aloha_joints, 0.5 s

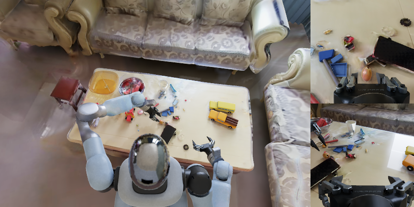R joints -113 77 72 137 20 -32 -38, 302 -327 153, 79 22 -57, 27 -96 0, 103. L joints -26 -65 81 -77 -49 18 45, 485 -60 65, -10 -52 -85, -98 19 0, 43. Camera -114 -12 1373, 49 -1 -87, 0 -100 1
[-0.451, -1.137, 1.413, -1.337, -0.856, 0.310, 0.783, 0.42, -1.964, 1.343, 1.254, 2.383, 0.342, -0.564, -0.660, 1.00]

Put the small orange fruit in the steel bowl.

[-0.390, -1.220, 1.443, -1.222, -0.810, 0.217, 0.802, 0.43, -1.964, 1.343, 1.254, 2.383, 0.342, -0.564, -0.660, 1.00]
